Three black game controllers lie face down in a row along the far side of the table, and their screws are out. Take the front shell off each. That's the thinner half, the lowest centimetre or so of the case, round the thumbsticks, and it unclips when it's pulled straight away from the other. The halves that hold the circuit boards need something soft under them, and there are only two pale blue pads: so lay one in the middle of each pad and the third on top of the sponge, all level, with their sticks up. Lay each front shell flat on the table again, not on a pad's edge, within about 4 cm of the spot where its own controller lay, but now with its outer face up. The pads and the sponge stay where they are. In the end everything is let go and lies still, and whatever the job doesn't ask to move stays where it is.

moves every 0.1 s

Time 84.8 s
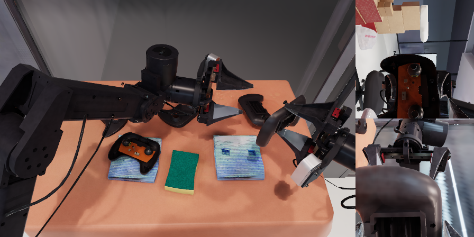C552 R554613337419500559500400500069 L540616349599507487506400495081

L517490484493502495500
L514494491496500498500
L515498496
L517499495
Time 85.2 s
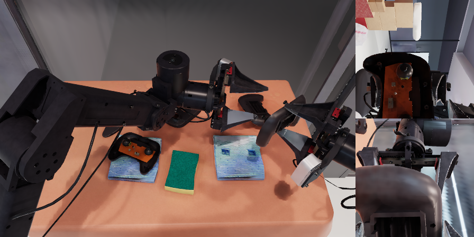C552 R554613337419500559500400500069 L547614344599502485502400501081

L515499495
L511499497
L508499498
L508499498
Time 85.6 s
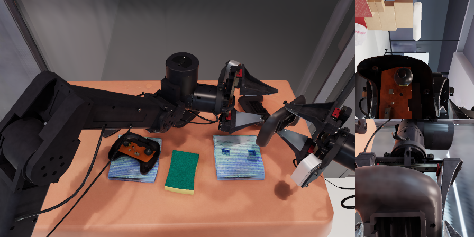C552 R554613337419500559500400500069 L551614342599501485502400501081

L509499499
L509500499
L508500499
L505499499
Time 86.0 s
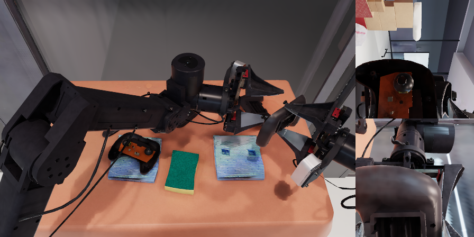C552 R554613337419500559500400500069 L554614342599502485502400501081

L503499499
L502499500
L502499500
hold
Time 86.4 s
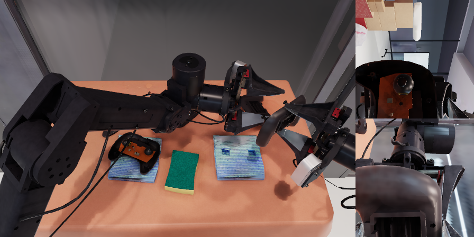C552 R554613337419500559500400500069 L554614342599502485502400501081

L501499499
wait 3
L503499499
L505499497
L508499496
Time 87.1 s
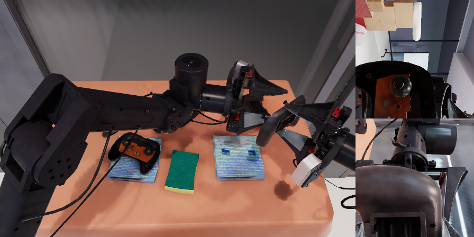C552 R554613337419500559500400500069 L555614341599501485502400501081

L508500496500500499500
L507501497
L507500497
L505498498
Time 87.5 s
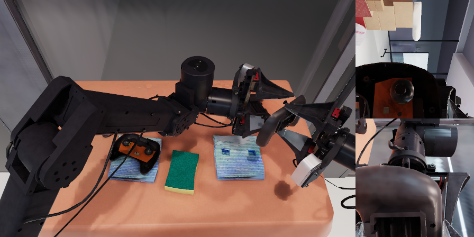C552 R554613337419500559500400500069 L558614340599501485501400502081

L505498498
L505499498
L504500498
L502500499
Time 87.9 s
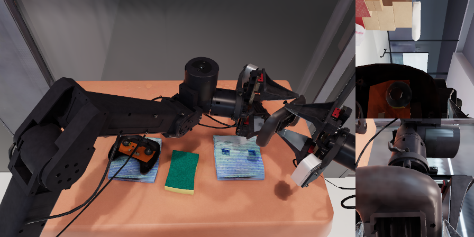C552 R554613337419500559500400500069 L560614339599501485501400501081

hold
hold
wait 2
L500501501500500500460
L500500501500500500460
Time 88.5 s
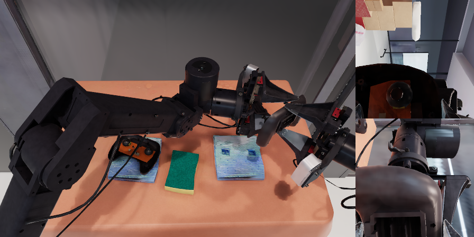C552 R554613337419500559500400500069 L560614339599501485501400501069

L499500500500500500460
L499500500500500500460
L499500500500500500460
hold
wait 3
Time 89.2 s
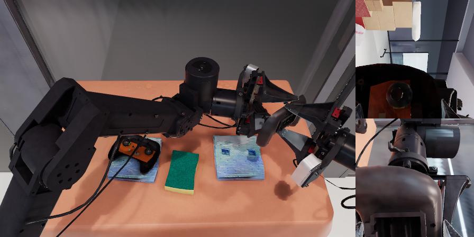C552 R554613337419500559500400500069 L560614339599501485501400501069

R500500500500500500514
R500500500500500500514
R500500500500500500512
L501497500
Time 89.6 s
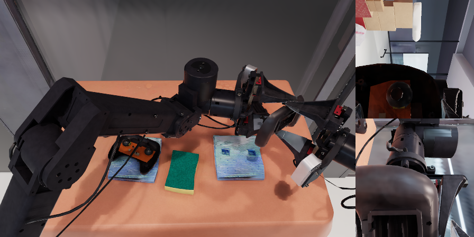C552 R554613337419500559500400501081 L559614340599501485501400502069

L502498499
L501498499
L501498499
R502500497 L499498503
R505500493 L497498506
R507503490498501501500 L490502511502500502490
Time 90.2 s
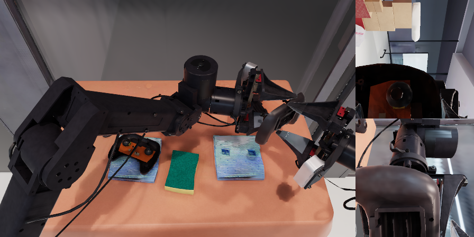C552 R555613336419500559500400500081 L559613340599501485501400501069

R509504489495502501500 L484506514504499504490
R506503493496501501500 L481510509508498508490
R502504497497500501500 L479510502512497511490
R501507503492504502500 L480513497514497514490
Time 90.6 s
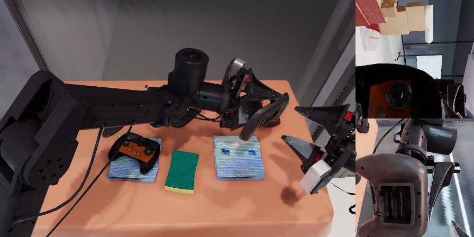C552 R558613334421502561501400504081 L552616343598513489512401491069

R502509507487508503500 L479517497515496515490
R503513513482511504500 L478520497516495516490
R503515516480512504500 L478520497516495516490
R503515516480513504500 L478519497516496516490
